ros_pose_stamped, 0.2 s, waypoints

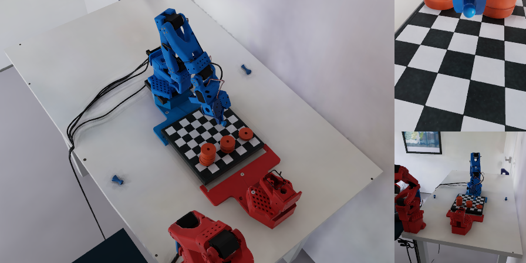R 159 39 64, 42 9 -90, 17 -98 -1, 5. Camera 630 -405 931, -45 35 -82, 60 80 1
pose: {position: {x: 0.1594, y: 0.0394, z: 0.0638}, orientation: {x: -0.972, y: -0.084, z: -0.219, w: 0.026}}
gripper: {position: 0.0047}

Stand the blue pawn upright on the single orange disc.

pose: {position: {x: 0.1595, y: 0.0394, z: 0.0639}, orientation: {x: -0.972, y: -0.084, z: -0.219, w: 0.026}}
gripper: {position: 0.0000}
